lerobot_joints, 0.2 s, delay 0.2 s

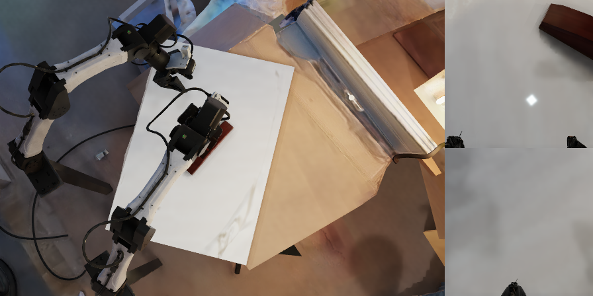R joints 22 134 132 -60 -20 12, 499 32 143, 28 48 -83, 30 -87 -40, 0. L joints 3 132 116 -53 44 39, 523 137 116, 28 -69 -67, -76 -59 28, 51. Camera 368 -275 1406, 10 14 -98, 82 -57 0
{"right_j1.pos": 21.7, "right_j2.pos": 134.2, "right_j3.pos": 131.6, "right_j4.pos": -59.5, "right_j5.pos": -19.8, "right_j6.pos": 12.1, "right_grip.pos": 0, "left_j1.pos": 2.7, "left_j2.pos": 131.9, "left_j3.pos": 116.2, "left_j4.pos": -53.0, "left_j5.pos": 44.0, "left_j6.pos": 38.7, "left_grip.pos": 54}

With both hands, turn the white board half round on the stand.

{"right_j1.pos": 28.7, "right_j2.pos": 128.8, "right_j3.pos": 125.0, "right_j4.pos": -61.6, "right_j5.pos": -12.6, "right_j6.pos": 22.1, "right_grip.pos": 0, "left_j1.pos": 7.6, "left_j2.pos": 139.6, "left_j3.pos": 125.6, "left_j4.pos": -55.8, "left_j5.pos": 45.5, "left_j6.pos": 40.8, "left_grip.pos": 55}
